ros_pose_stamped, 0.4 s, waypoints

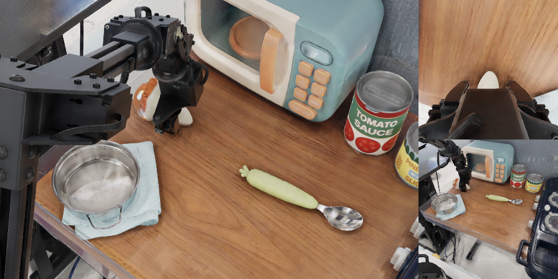R 385 188 19, 15 6 -99, -93 -33 -17, 47. Camera 39 -169 603, 46 40 -79, 66 -75 0
pose: {position: {x: 0.3852, y: 0.1875, z: 0.0185}, orientation: {x: -0.814, y: 0.575, z: -0.045, w: 0.070}}
gripper: {position: 0.0466}

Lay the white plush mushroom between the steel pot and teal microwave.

pose: {position: {x: 0.3871, y: 0.1874, z: 0.0898}, orientation: {x: -0.814, y: 0.575, z: -0.046, w: 0.071}}
gripper: {position: 0.0560}
